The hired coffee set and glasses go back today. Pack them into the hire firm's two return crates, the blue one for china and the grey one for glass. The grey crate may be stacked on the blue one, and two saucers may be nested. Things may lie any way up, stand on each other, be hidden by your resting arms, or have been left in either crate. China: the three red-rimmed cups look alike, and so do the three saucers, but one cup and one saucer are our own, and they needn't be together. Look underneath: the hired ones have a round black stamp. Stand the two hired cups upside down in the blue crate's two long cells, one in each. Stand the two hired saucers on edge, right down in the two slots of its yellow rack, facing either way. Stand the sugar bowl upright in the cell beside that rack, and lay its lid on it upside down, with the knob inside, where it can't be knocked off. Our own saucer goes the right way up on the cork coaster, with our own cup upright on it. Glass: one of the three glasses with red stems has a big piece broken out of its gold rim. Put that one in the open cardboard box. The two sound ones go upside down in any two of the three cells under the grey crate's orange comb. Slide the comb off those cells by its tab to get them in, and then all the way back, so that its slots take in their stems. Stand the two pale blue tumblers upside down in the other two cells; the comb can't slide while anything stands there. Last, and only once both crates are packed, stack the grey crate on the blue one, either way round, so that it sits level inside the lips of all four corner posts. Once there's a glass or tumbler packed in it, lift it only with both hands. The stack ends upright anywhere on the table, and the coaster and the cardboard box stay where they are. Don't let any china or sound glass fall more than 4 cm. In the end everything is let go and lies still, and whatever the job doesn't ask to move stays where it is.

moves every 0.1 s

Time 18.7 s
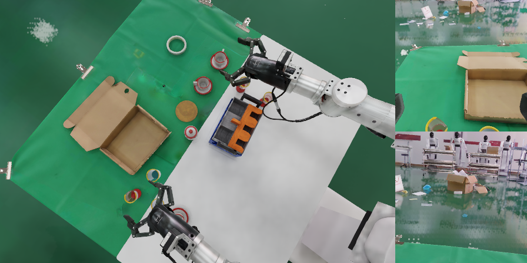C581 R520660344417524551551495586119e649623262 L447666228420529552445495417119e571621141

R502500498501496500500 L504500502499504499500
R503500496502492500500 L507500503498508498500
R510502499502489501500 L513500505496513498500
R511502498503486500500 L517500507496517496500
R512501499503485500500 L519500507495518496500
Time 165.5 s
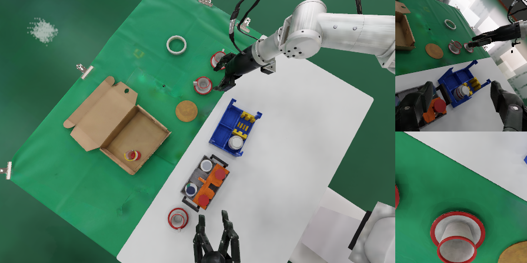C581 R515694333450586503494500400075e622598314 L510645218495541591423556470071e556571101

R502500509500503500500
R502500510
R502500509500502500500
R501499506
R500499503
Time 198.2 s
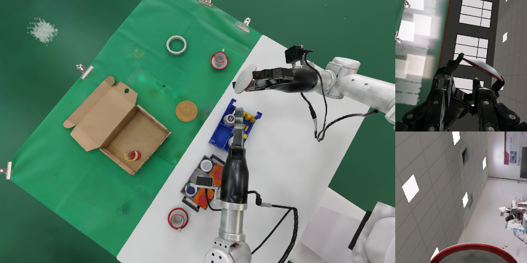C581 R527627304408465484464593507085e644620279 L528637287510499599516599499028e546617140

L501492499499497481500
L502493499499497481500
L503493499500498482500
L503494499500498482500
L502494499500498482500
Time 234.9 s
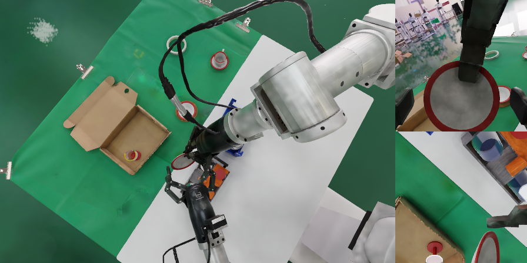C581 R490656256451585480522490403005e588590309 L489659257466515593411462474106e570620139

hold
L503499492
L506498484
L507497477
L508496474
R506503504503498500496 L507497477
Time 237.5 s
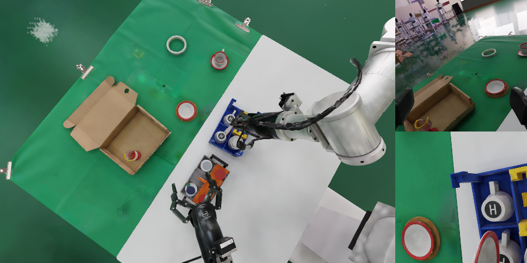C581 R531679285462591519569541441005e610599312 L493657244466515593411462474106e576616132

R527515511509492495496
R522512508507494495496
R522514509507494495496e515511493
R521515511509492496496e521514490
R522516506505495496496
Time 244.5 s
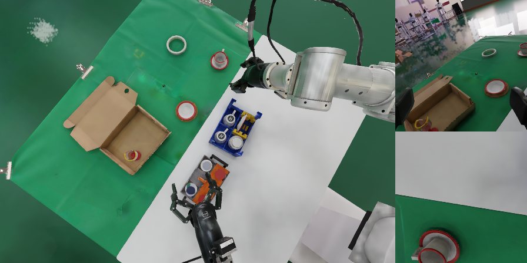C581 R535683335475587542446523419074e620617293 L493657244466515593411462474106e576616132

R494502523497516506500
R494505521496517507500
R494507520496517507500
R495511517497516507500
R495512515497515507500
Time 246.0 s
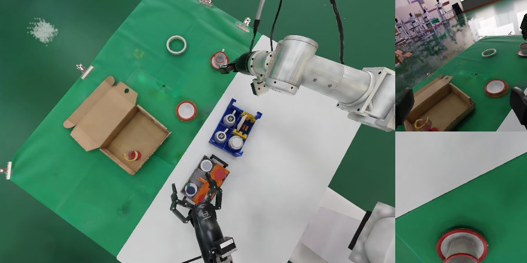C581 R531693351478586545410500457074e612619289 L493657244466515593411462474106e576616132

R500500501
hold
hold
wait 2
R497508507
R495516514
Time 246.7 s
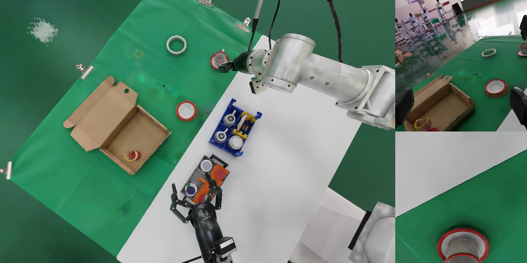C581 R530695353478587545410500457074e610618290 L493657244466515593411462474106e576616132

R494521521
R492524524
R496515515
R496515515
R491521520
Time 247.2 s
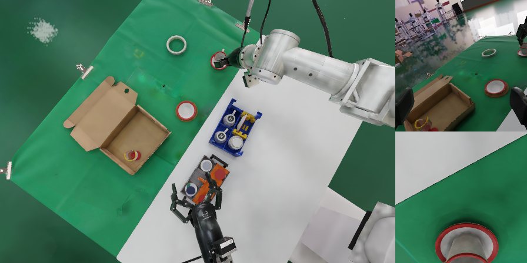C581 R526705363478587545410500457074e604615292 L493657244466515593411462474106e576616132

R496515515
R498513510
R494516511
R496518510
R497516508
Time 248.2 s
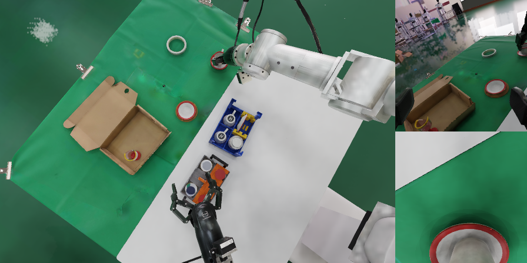C581 R524715369478587545410499457055e595610294 L493657244466515593411462474106e576616132

R501500501500500500487
R500500500500500500487
R500500500500500500487
R500489500
R500478500
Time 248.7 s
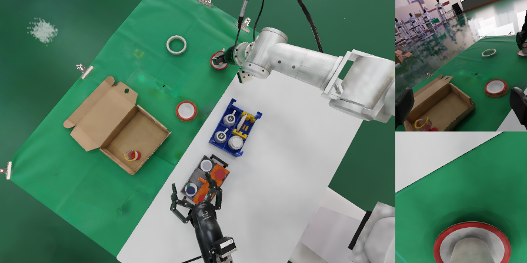C581 R524712369479587545410500457055e596610294 L493657244466515593411462474106e576616132

R492476493500495500490
R487480484500491500490
R483489476499488500490
R481495471499486499490
R484498475499488499490
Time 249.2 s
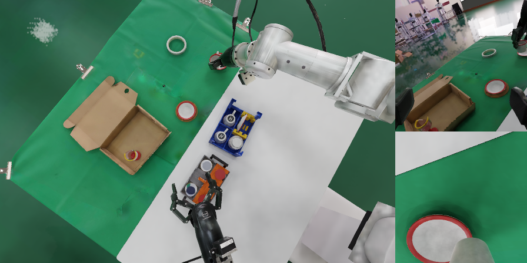C581 R517705359472588539419500442055e600612294 L493657244466515593411462474106e576616132

R483498474499488499490
R481498471499486499490
R481498472499487499490
R482498473499487500490
R480498470499486500490
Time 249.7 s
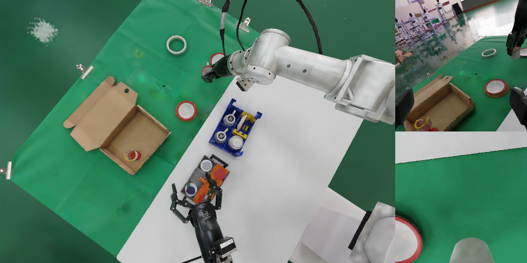C581 R509704345465589530435500424055e600613294 L493657244466515593411462474106e576616132

R483498475500488500490
R482498473500487500490e499498503
R480497470500485501490e498497504
R482496476501487501490
R482497476500488501490
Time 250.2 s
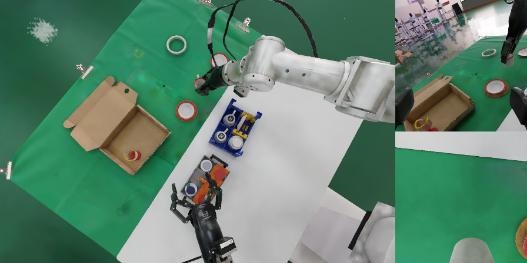C581 R500704331459589520455499411055e599612294 L493657244466515593411462474106e576616132

R479496471500486502490
R482497474501487501490
R482498474501487501490
R479497470500486502490
R482497474500488502490
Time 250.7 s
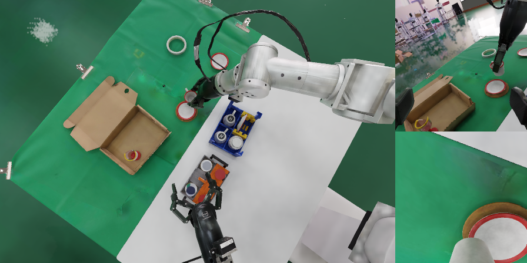C581 R491703316453588510478499402055e596612293 L493657244466515593411462474106e576616132

R483502476501489502490
R484506477501489502490
R488506481500491501490
R494510493500496501490
R498513499
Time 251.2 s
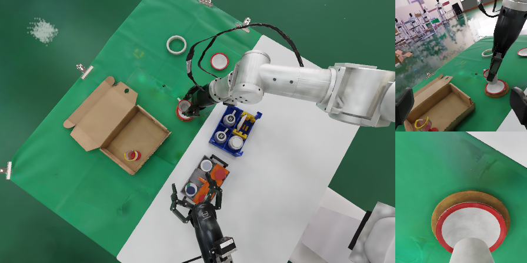C581 R485706308449586504492499400055e593611291 L493657244466515593411462474106e576616132

R501514499
R501512498
R500508498
R500506499
R499506499
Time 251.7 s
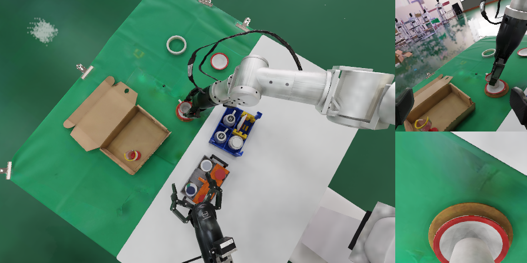C581 R485711308450586503492499400055e591611289 L493657244466515593411462474106e576616132

R499507499
R499507499
R499506499
R499503500e498497503
Re499497504
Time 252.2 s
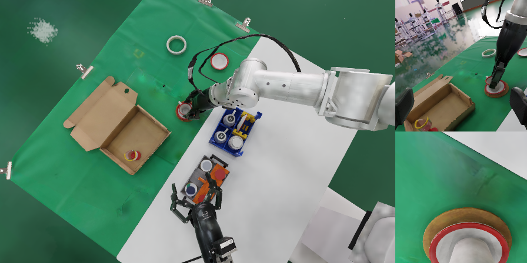C581 R485714307450586503492499400055e590611289 L493657244466515593411462474106e576616132

R500500502
hold
hold
R500499501500500500514
R500499501500500500515
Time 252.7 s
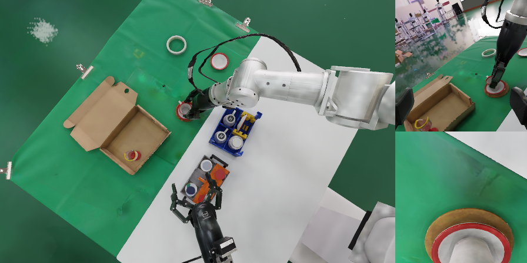C581 R485714308450586503492499400061e590611289 L493657244466515593411462474106e576616132

R500500501500500500512
hold
hold
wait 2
R499490499
R499481499
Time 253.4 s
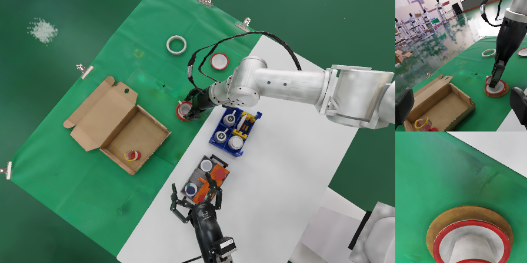C581 R485711308450586503492499400068e591611290 L493657244466515593411462474106e576616132

R503476504501501500500
R508477507501503500500
R515486515501507501510
R522495522501510502510
R521501518501508501507
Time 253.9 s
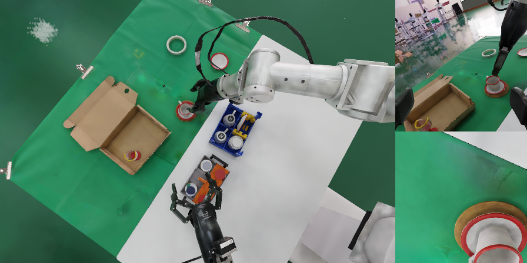C581 R491703315450586511480501402077e601613294 L493657244466515593411462474106e576616132

R520501517501508501512
R523500521501511501511
R527502524501511500508
R525501522501511501511
R526501525501512502509
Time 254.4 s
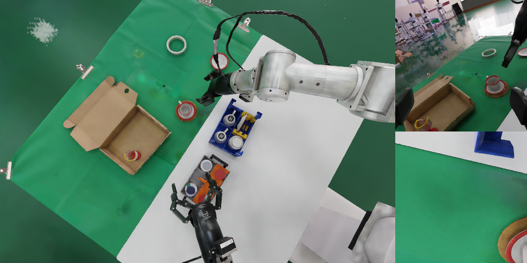C581 R503703327451584522462502408093e611616294 L493657244466515593411462474106e576616132

R526502523501511501506
R526501524501511502507e521501502
R526501524501511503505e522501501
R526502525502510502500
R525501523501510503505
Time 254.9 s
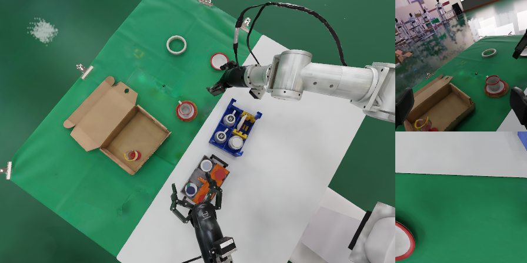C581 R514704339453582533445502416102e620617294 L493657244466515593411462474106e576616132

R526500525501511503500
R527502525501511503500
R522501521501510503500
R520501518501508502500
R515500514501506502500
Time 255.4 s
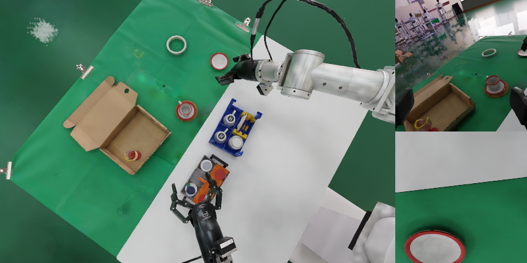C581 R526704351456578543431500428105e628618291 L493657244466515593411462474106e576616132

R513500512501505501500
R510501509501504501500
R506500507501503501500
R506501505500503501500
R506501505
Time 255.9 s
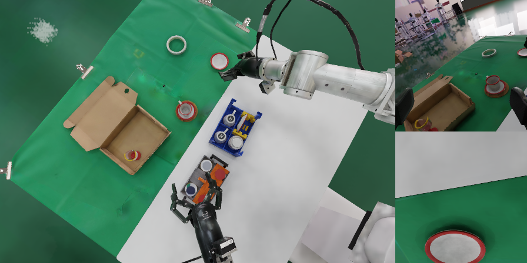C581 R530704355457577547426500432105e630619290 L493657244466515593411462474106e576616132

R507501505500502501500
R507501506500503500500
R507501506500503500500
R505500505
R504500503
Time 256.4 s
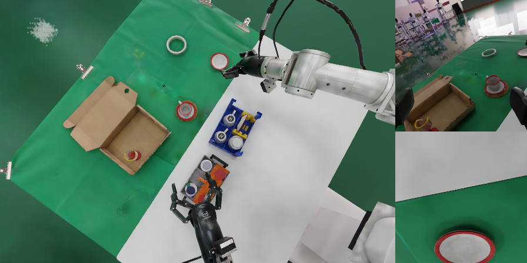C581 R532704357458577548424499434105e631619289 L493657244466515593411462474106e576616132

R503501502
hold
hold
R497507505
R494514510
R489520513500501500500
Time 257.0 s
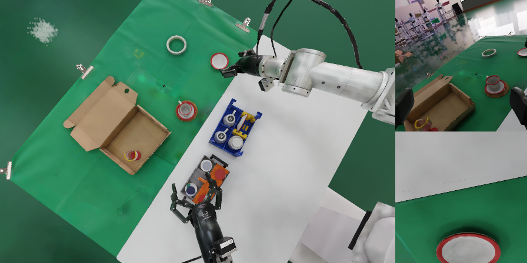C581 R531708361458577549424499435105e627619290 L493657244466515593411462474106e576616132

R488524515
R488525516
R489525517
R490520513
R492516510
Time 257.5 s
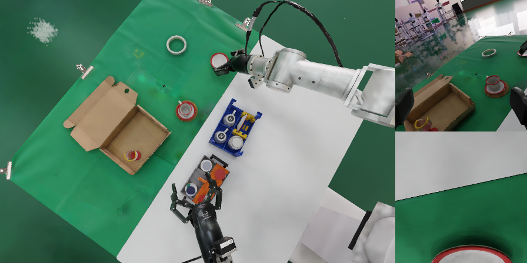C581 R525718367458576549424499435105e614618291 L493657244466515593411462474106e576616132

R493514509
R494513508
R497507505
R499502501
R499500500501500500466
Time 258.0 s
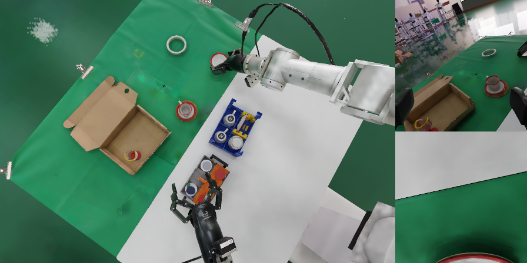C581 R523723371458576549424500435102e605615293 L493657244466515593411462474106e576616132

R499500499501500500466
R500501498500500500474
R501502499499500500487
R502502499500500500487
R502501499500500500487
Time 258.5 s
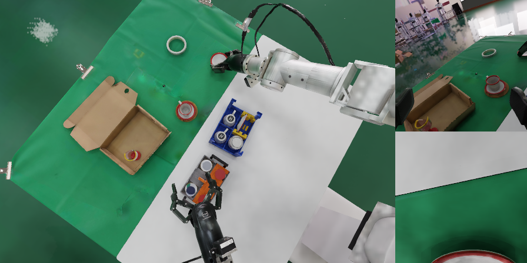C581 R523723371458576550424500435085e605615292 L493657244466515593411462474106e576616132

R501491498 L501499502500502496495
R501480500 L502498504500503493495
R497467500501497501490 L503495508499504490483
R495461498502494501490 L506495511499505486485
R496461495502490500490 L506494511499505488476
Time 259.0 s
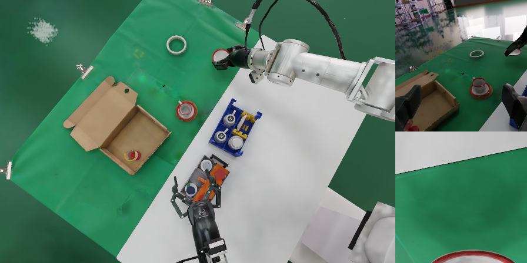C581 R524711369456577547427500432085e616615295 L495655247475522594404480479091e567612126

R494462493502488501490 L505495510499504490483
R495461494503488500490 L505495509500504490489
R497476496502492500490 L503497506500502494500
R496475496502492501490 L502498506499502494486
R497469493502489500490 L504497507499503491486
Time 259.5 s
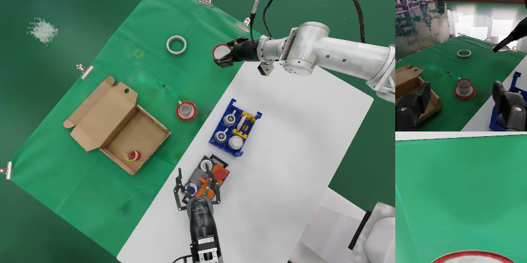C581 R523697365449576540440502420085e627610303 L496654250483526595401497483072e558609123

R496461494503487500490 L503495508499504491489
R496473497502492501490 L502497506499502494495
R496473497503492501490 L502497506499502494485
R496467492503489500490 L505497507499503491486
R497460494503488501490 L504496508498503490489
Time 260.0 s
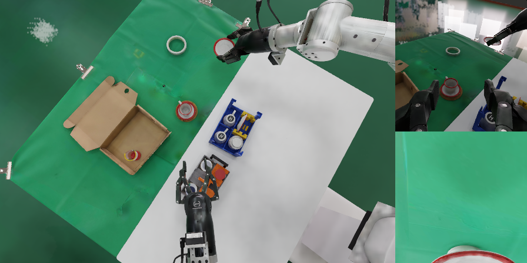C581 R522682361442575533456505410085e636601310 L498652253492530595402513488055e548605122

R496472497502492501490 L502498505499502494500
R497473498503492501490 L502497505499502495486
R496467492503489502490 L503497506498502490487
R497460495504488502490 L503496508497503490490
R497473497503492501490 L502498505498502495500
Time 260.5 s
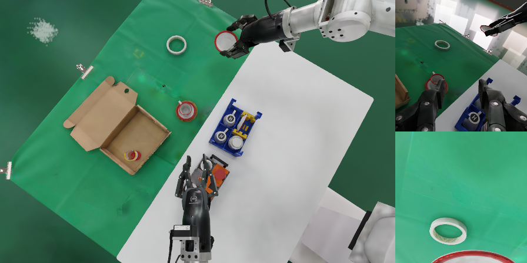C581 R522667358436573525472509404085e642592315 L499651256500534594404527490042e539602123

R497474495503492502490 L502497505498502494489
R496469487503488502490 L504497507497502489490
R496465491505489502490 L502496508497502490492
R494477482505489503490 L503496508497503491492
R493489469505488503490 L503496508496503490493
